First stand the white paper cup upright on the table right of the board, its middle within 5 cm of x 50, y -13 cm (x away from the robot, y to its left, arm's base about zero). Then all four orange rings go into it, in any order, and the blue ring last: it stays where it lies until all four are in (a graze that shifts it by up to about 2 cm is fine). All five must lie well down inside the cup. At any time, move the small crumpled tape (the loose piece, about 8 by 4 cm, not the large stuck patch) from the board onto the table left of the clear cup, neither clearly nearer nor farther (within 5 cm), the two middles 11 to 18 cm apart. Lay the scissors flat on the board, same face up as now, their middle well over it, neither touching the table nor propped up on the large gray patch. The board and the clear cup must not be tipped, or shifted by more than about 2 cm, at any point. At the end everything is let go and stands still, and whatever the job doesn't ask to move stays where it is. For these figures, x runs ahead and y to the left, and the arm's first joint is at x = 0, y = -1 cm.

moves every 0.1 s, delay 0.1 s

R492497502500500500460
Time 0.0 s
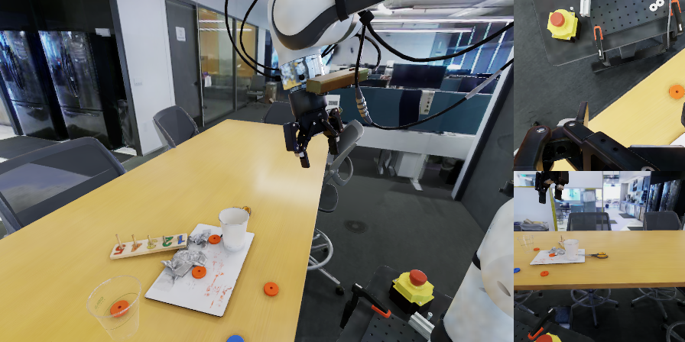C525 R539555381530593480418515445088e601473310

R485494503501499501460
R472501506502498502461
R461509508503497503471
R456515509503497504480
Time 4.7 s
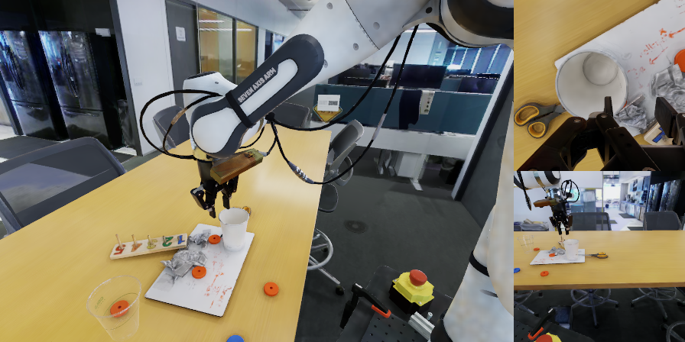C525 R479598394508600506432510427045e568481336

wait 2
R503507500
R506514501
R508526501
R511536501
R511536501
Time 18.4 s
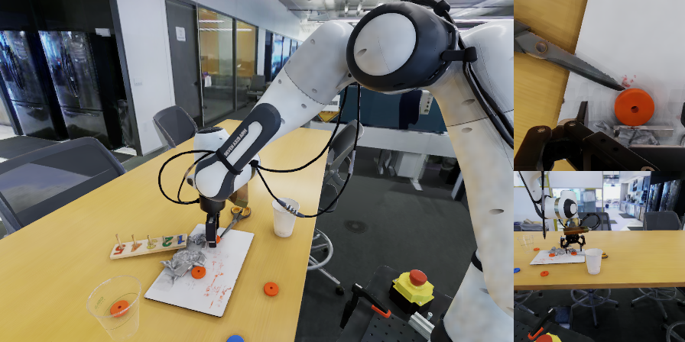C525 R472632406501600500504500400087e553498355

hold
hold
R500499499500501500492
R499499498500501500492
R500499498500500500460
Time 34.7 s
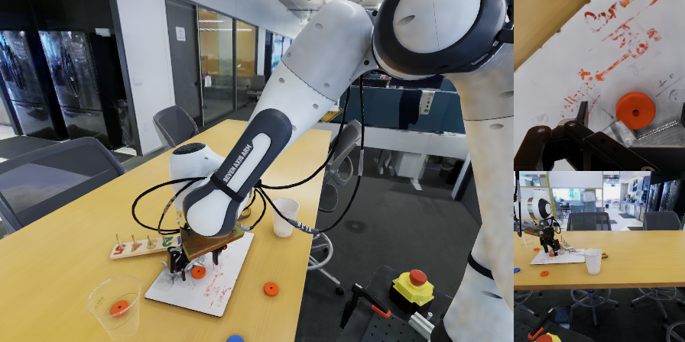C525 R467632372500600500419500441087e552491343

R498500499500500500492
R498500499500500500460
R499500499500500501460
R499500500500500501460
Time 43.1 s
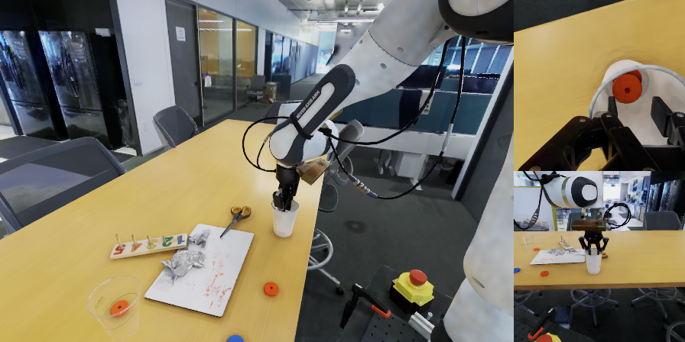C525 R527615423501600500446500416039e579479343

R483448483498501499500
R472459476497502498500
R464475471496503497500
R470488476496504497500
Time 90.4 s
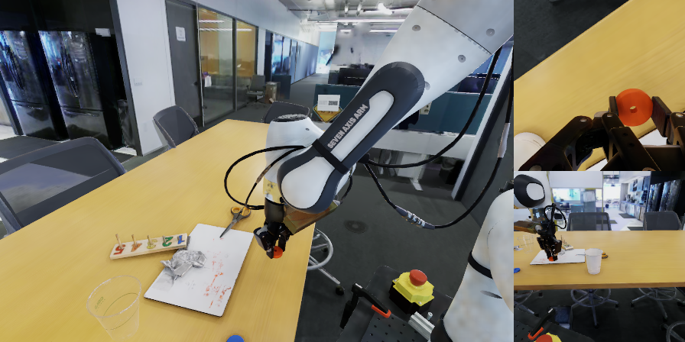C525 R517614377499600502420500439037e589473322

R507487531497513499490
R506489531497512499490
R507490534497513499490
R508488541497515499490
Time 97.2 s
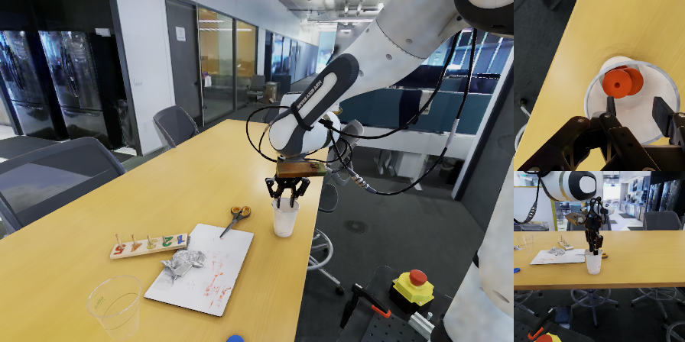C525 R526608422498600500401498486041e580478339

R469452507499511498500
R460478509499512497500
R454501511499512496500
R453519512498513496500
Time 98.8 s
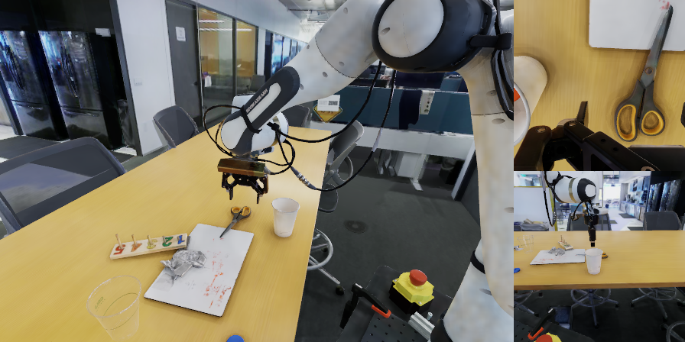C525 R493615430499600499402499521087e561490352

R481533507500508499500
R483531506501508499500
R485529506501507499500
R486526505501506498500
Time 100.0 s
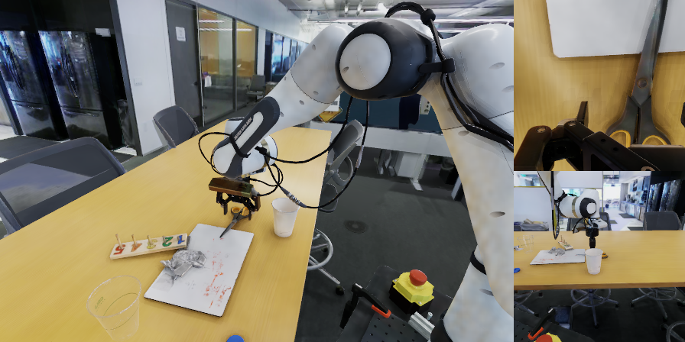C525 R488631432499600499404499529087e553500358

R492509501
R492506502
R492505502
R493504502
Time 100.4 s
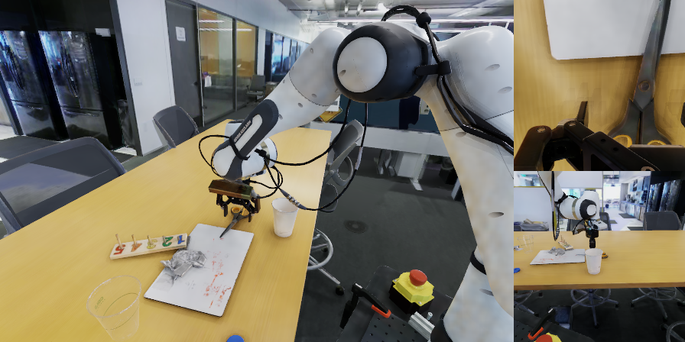C525 R488633432499600499404499529087e553501359

R493505501
R493505501
R493505501
R493505501
R493505501
R493505501
R494504501
R496503500
R499502501
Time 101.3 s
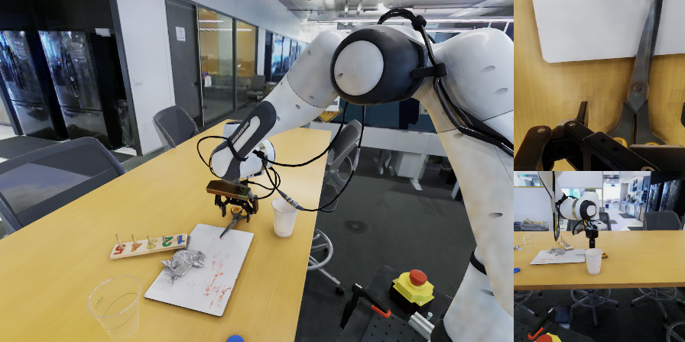C525 R486634432498600499405499531087e552502359

hold
R502499501
R502499501
R502498501
R503499501
R503499501
R503499500
R503499500
R503499500
R503499500
R503499500
R503499500
R503499500500500498460
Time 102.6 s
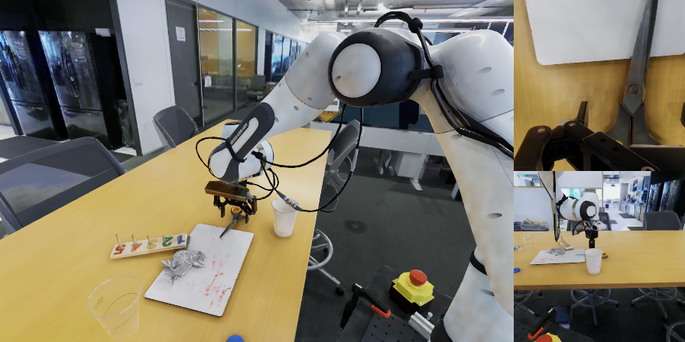C525 R485634432498600499405499531087e551502359

R503499500500500498460
R502499500500499499460
R502499500500499499460
R502499500500499499460
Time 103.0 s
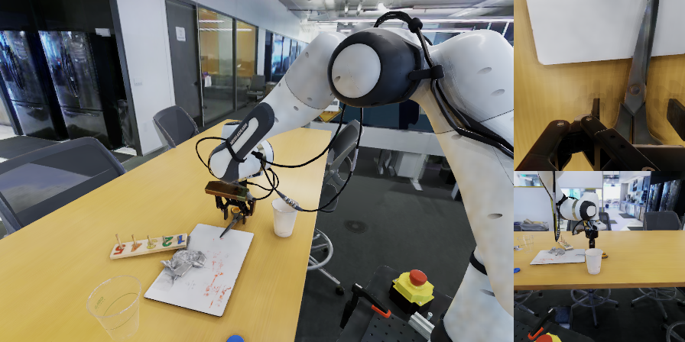C525 R486634432499600499405499532066e551502359

R502499500500499499460
R502499500500499499460
R502499500500499499461
R502499500500499499470
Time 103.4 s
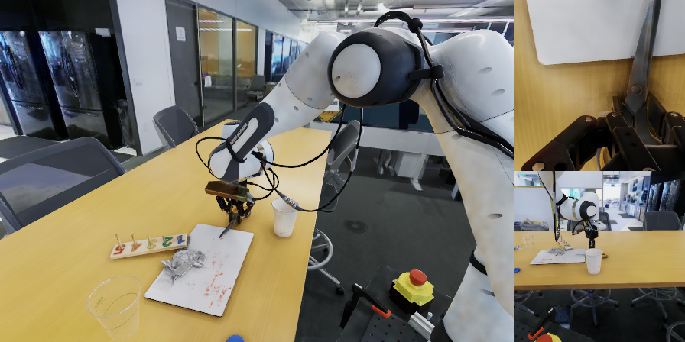C525 R486634432499600499405499532030e551502359

R502499500500499499472
R501499501500499499472
R501499501500499499472
hold
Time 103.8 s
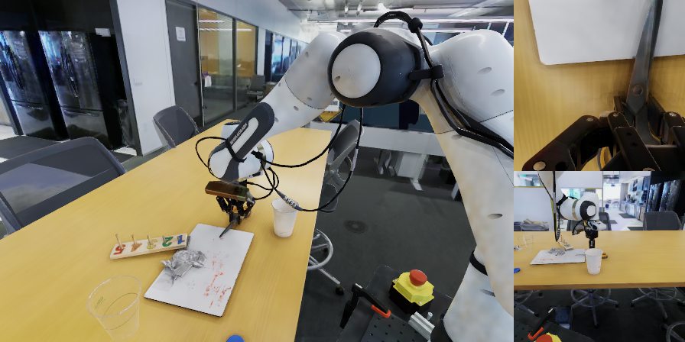C525 R486634432500600499405500531028e551502359

hold
hold
hold
R500490501
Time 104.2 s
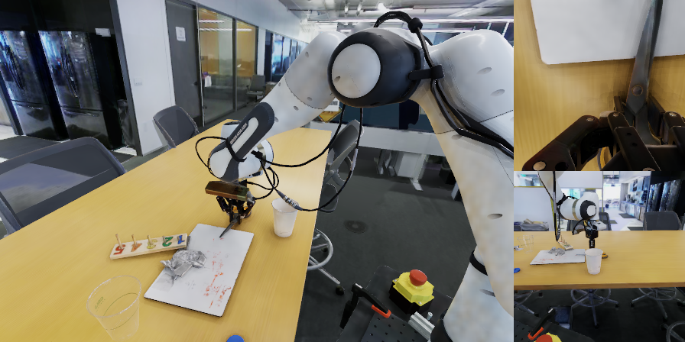C525 R486634432500600499405500531028e551502359

R500481500
R498469486501498500490
R496459470501496501490
R496462456500495501490
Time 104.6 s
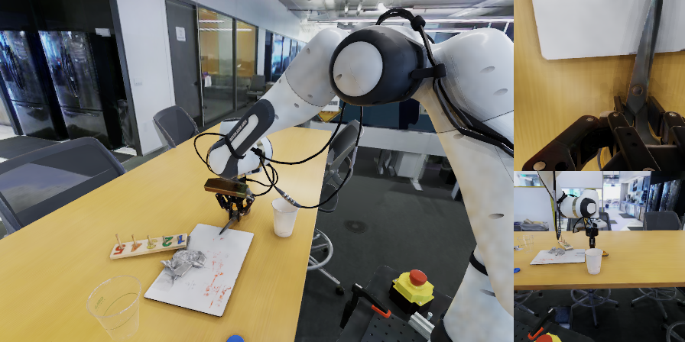C525 R485631432500600500405500530028e552501357

R498469445500495500490
R502478442500495500490
R503488441500495500490
R503493441500495501490
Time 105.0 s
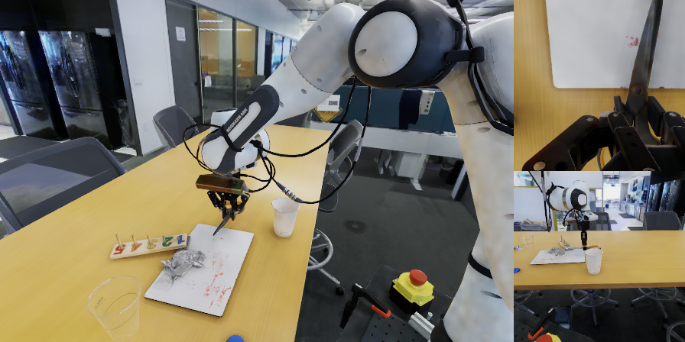C525 R481622420501600500403501523028e554494350

R502496444500495501490
R501502446501495502490
R500505450501495502490
R501507456501496503490
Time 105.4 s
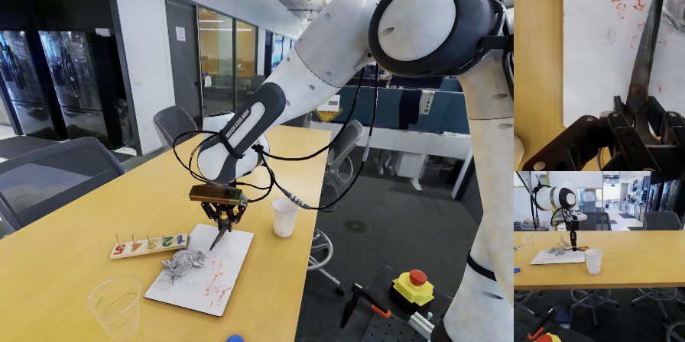C525 R480623404502600499401502517028e555490345

R502506465501497503490
R503508474501498503490
R503508482
R503509486
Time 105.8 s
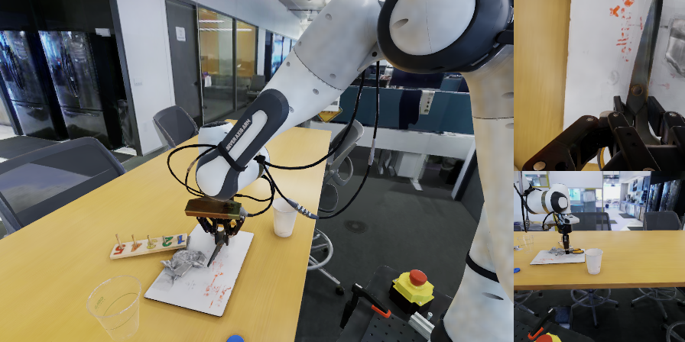C525 R479626395502600498401502512028e555489342

R502508489
R501509490501500502490
R500507491
R499509493
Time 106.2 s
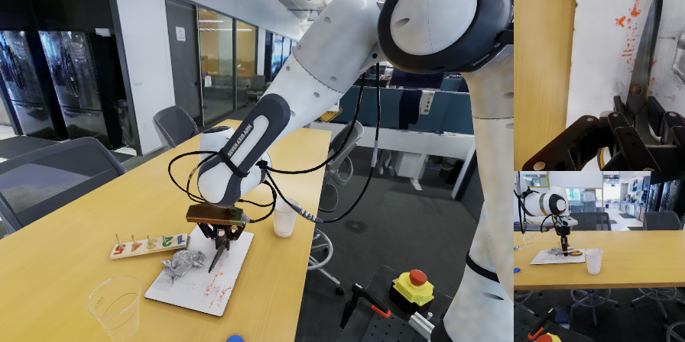C525 R480629393502600498401502511028e555489342

R499510495
R499511496502501502490
R499509496502501502490
R499506496501501503490
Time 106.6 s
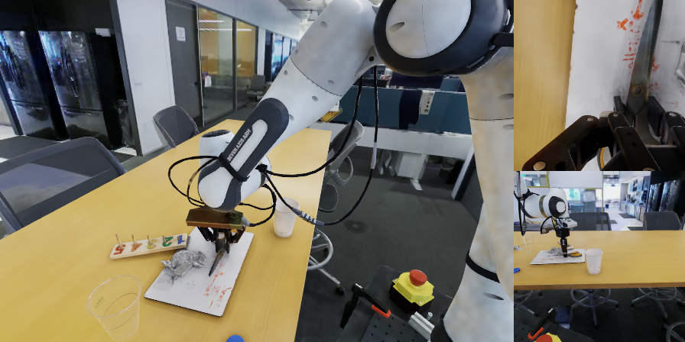C525 R480631392502600499401502511028e554490342

R499504496501501503490
R500502496501501503490
R500501496
R500501496
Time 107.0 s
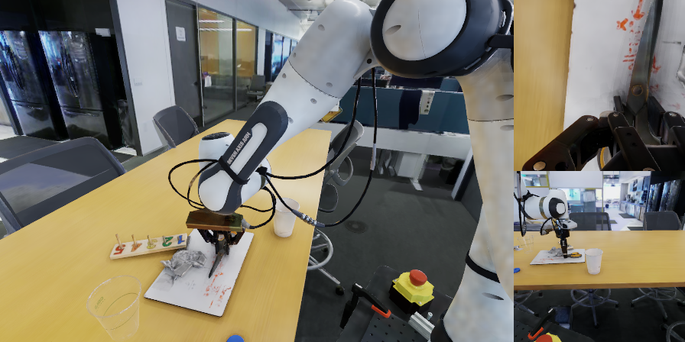C525 R480632392502600499401502510028e553490343

R500501496
R500501496
R500501496
R501501496
R501499497
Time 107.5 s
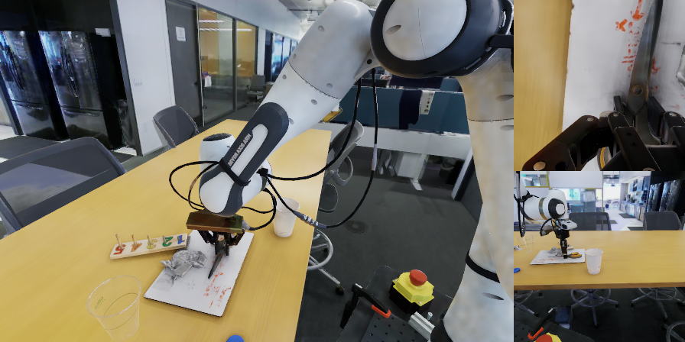C525 R479632392501600500401501510028e553490343

R502498498
R502498498
R502498498
R502498499
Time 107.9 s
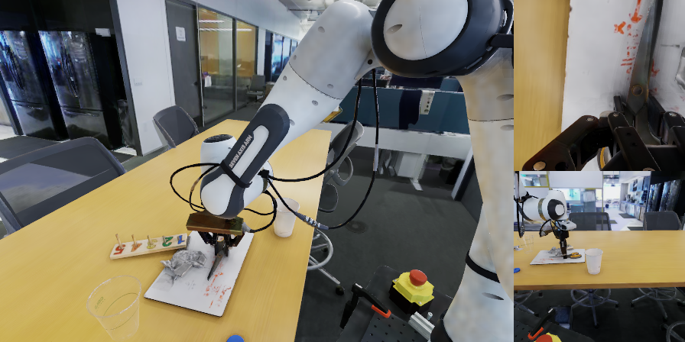C525 R479633391500600500401500511028e553490342

R502498499
R502498499
R502498499
R502498499
R502498500
R502498500
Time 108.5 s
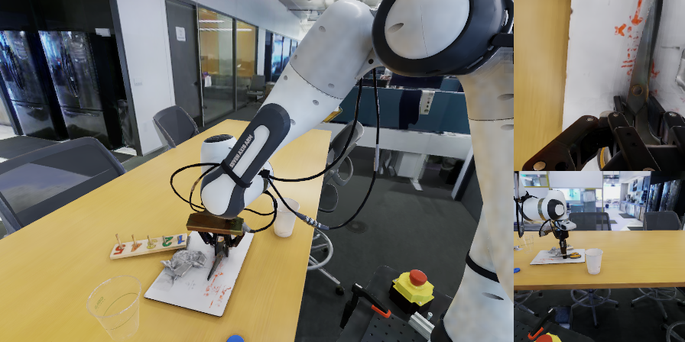C525 R479633391499600500401499511028e554490342

R501498501
hold
hold
hold
R500499501500500499518
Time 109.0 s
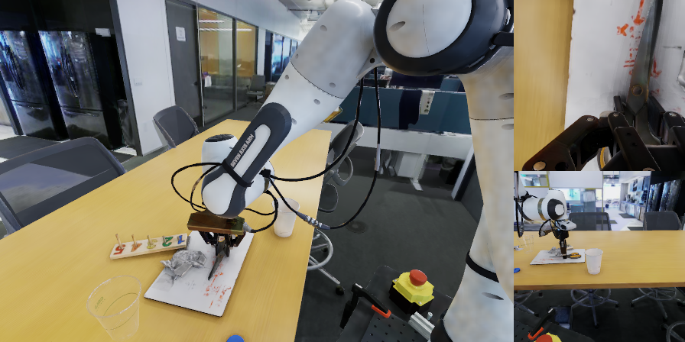C525 R480632391499600500401499511028e554490342

R500499501500500499518
R500499500500500499518
R500499500500500499511
hold
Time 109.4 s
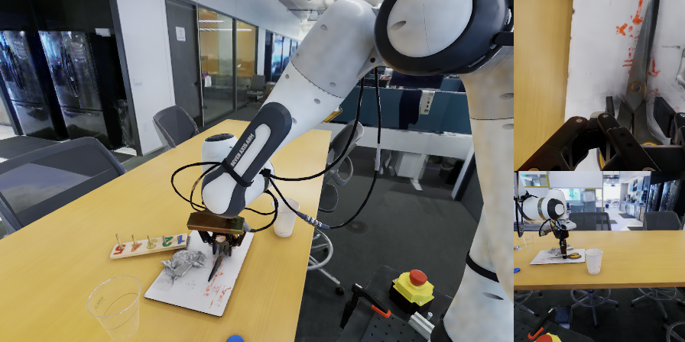C525 R480632391499600500401499511045e554490342

hold
hold
hold
hold
hold
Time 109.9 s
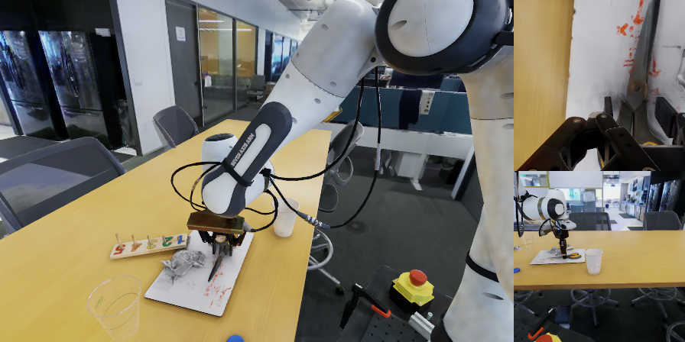C525 R480632391500600500401500511046e554490342

hold
R498500501
R498491501500500500540
R498481501500500500540
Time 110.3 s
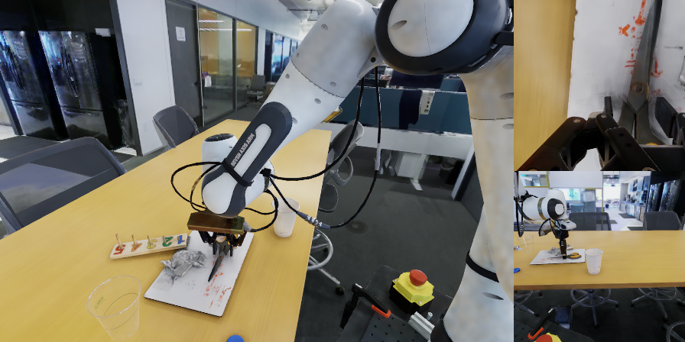C525 R480632391500600500401500511046e554490342

R500465490500496500539
R503452480500493501530
R507455467500489501522
R512464457500487501514
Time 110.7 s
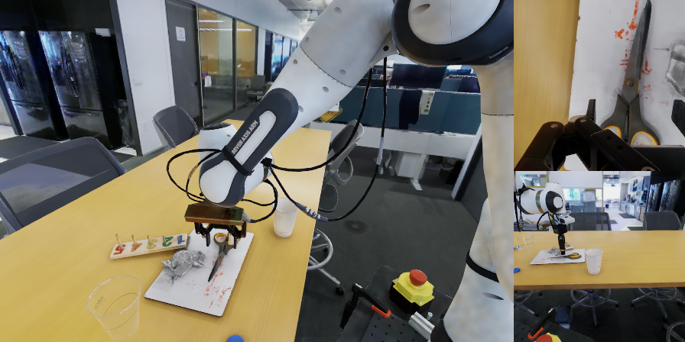C525 R479623389500600500400500509078e558486339

R517474452500485500505
R516486464500488500500
R516492464500488500500
R516494463500487501500
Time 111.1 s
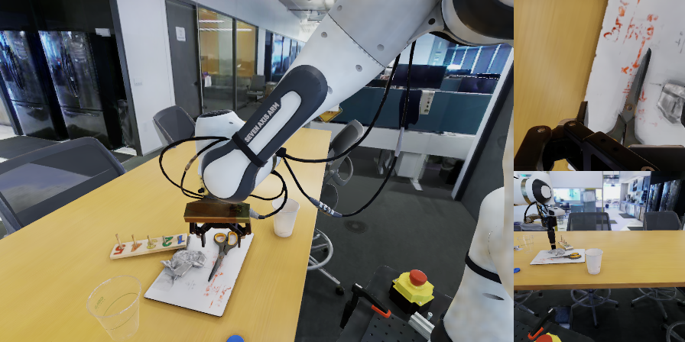C525 R482615377501600500400501499087e566480332

R516495457499485501500
R511496467500487501500
R511497465500487502500
R511499463500486502500
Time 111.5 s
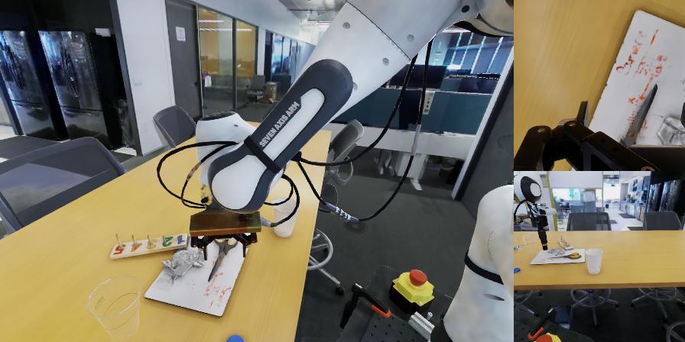C525 R485614365502600500401502488087e571478328

R512501458500484503500
R508501468500487503500
R509503466500487503500
R509505464500486503500
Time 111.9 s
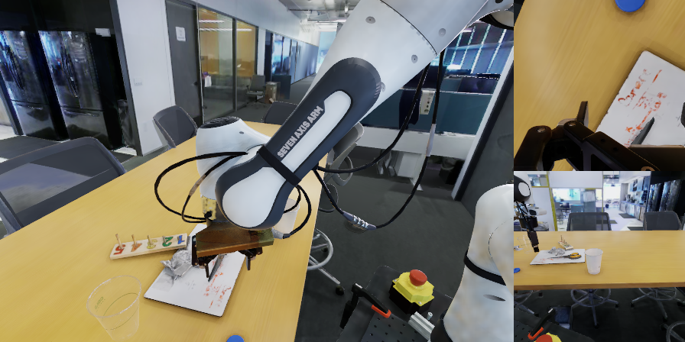C525 R488614354503600500403503476087e575476324

R510507459500485503500
R507506468500488503500
R507510468499488504500
R507513467499487504500
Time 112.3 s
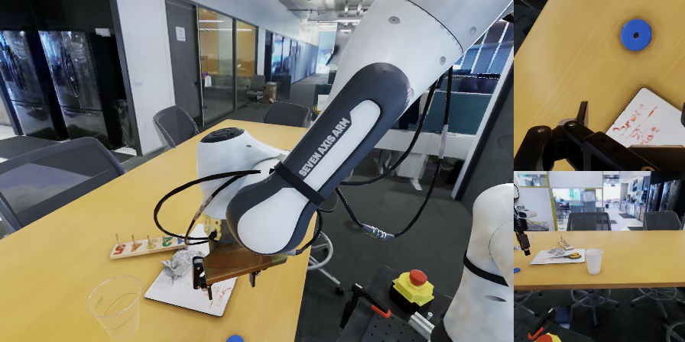C525 R491616343503600500406503466087e577475321

R508518462499486503500
R506514470499489503500
R503519476499490503500
R501522484499491503500
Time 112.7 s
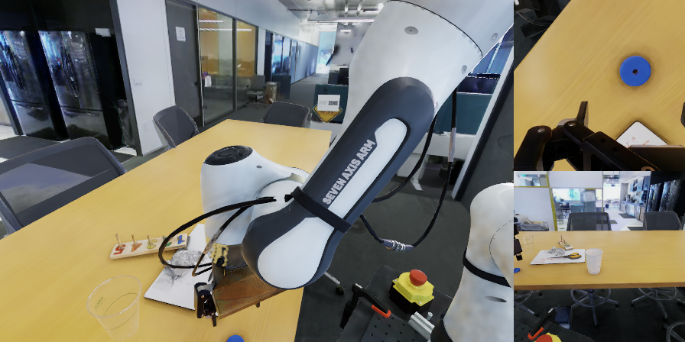C525 R494620333503600500410503456087e577475319

R500526487499492503500
R499527488499492502500
R498526489499493502500
R496523493499495502500
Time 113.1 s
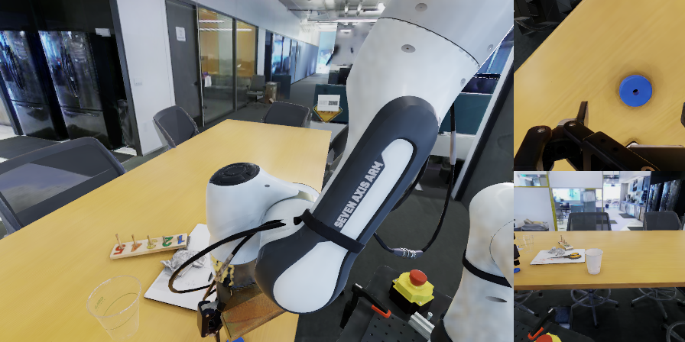C525 R496625329502600501413502451087e574476320

R495520495499496502500
R495517497499498502500
R494516498
R494515499
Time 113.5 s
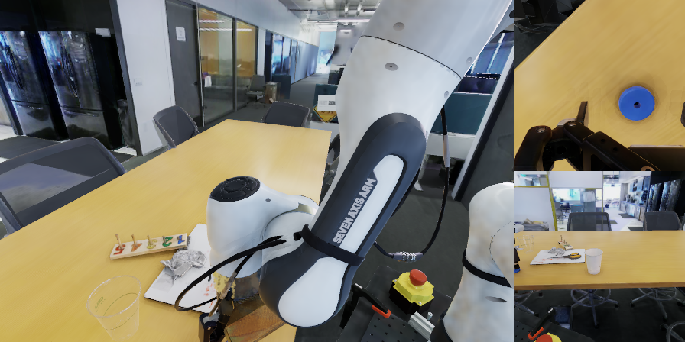C525 R496629328502600500415502448087e571477321

R494515500
R494513501
R494510501
R493508501
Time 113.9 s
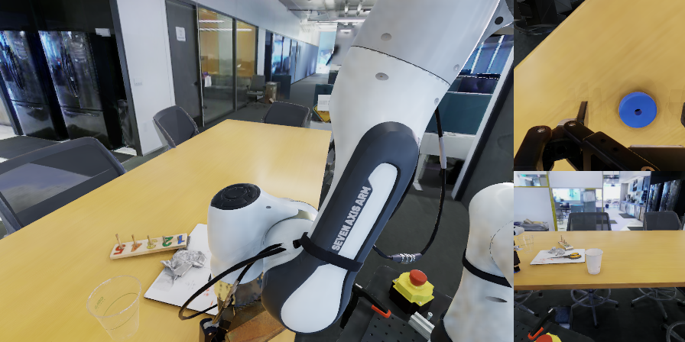C525 R496632328502600500415502447087e568478322

R493506501
R493505502
R493505502
R493505502
R493505501
R493505501
R494505501
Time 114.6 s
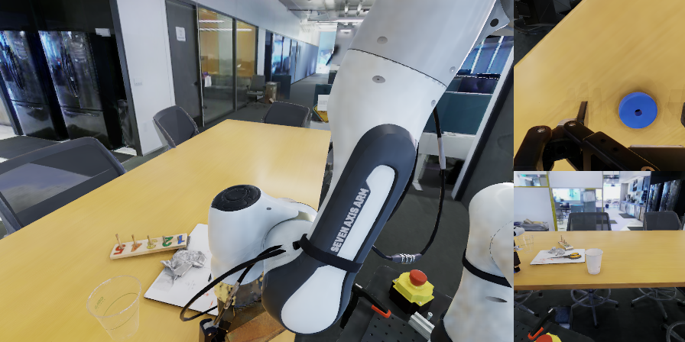C525 R496633328502600500415501447087e567478322

R495504501
R495504500
R494503500
R495503500
R495503500
R495503500
R495503500
R495503500
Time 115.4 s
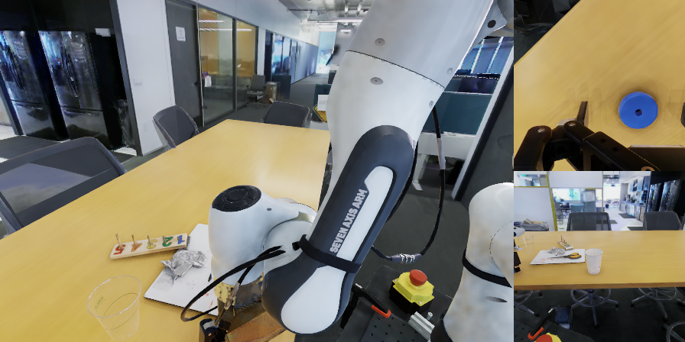C525 R496633328501600500415501447087e567478322

R495503500
R496503500
R497502500
hold
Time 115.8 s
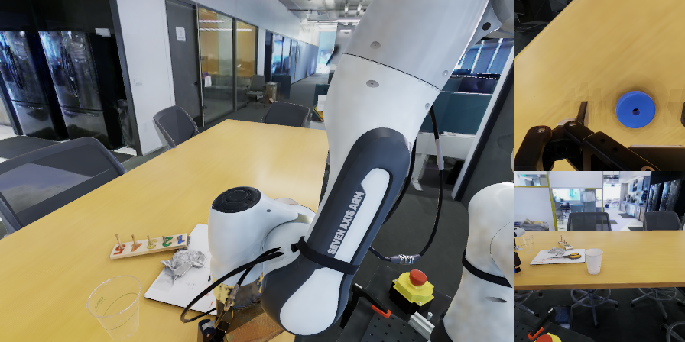C525 R495634328500600500415500448087e566479322

hold
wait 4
R499500501500500500492
R498500502500500500492
R498500502500500500460
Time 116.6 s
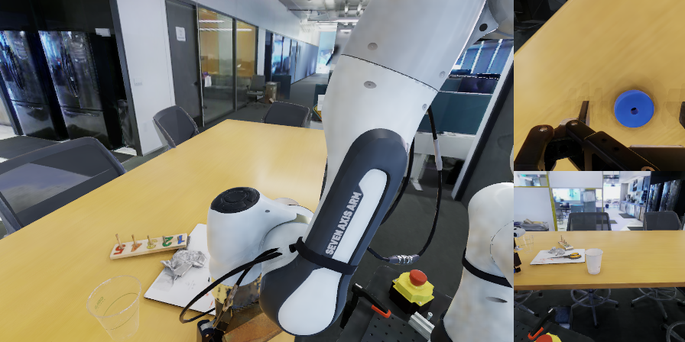C525 R494634328500600500415500448082e565479323

R498500501500500500460
R499500501500499500460
R500500500500499500460
R501500500500500500460
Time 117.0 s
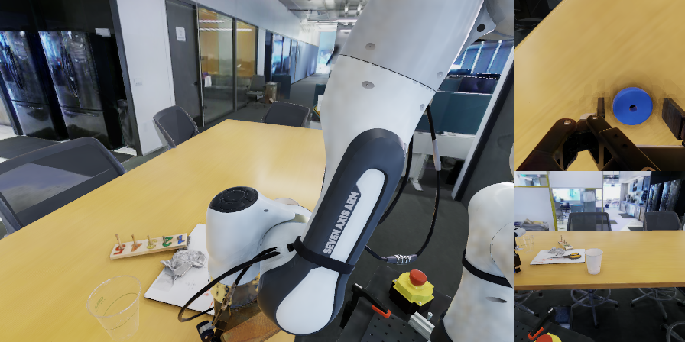C525 R494634328500600500415500448054e565479323

R501500500500500500460
R501500500500500500460
R501500500500500500463
R501500500500500500463
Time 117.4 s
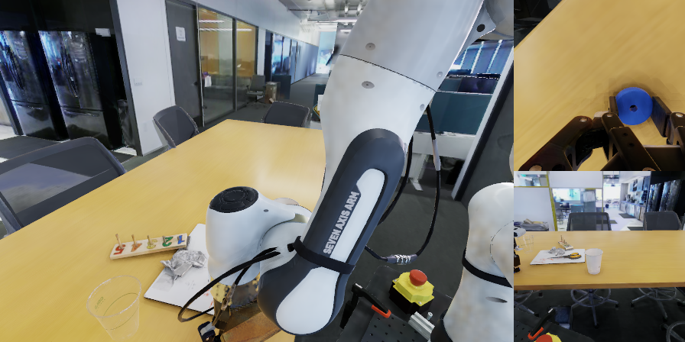C525 R494634328500600500415500447037e565479323

R501500500500500500463
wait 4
R501490501
R501481501
R506465514
R511451526
R517450536
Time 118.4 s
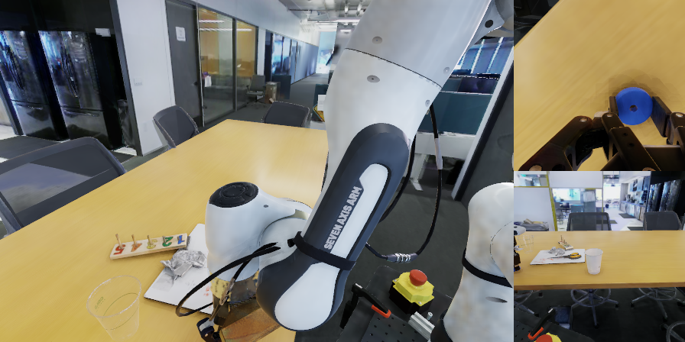C525 R493631330500600500415500448037e568478322

R521455542
R524463542
R522476528
R522480527
